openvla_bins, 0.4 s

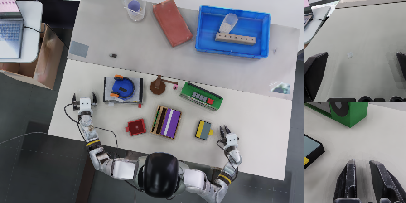R 352 132 1319, -19 -81 55, 97 -23 -1, 16. L -339 -36 1326, -20 -84 51, 96 -7 26, 81. Camera 1333, 0 -16 -99

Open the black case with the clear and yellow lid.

118 141 128 125 123 116 0 128 128 128 128 128 128 255
